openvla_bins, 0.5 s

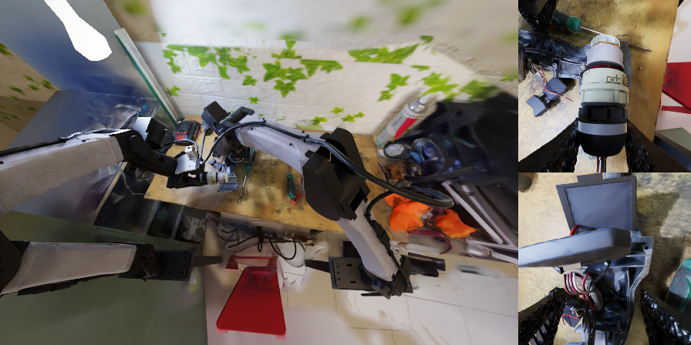R -106 -66 623, -21 17 96, 97 14 19, 76. L -195 19 549, 59 33 73, 7 89 -45, 43. Camera 561, -3 -45 -89

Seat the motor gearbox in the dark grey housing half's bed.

128 128 128 128 128 128 209 128 127 129 129 127 128 0
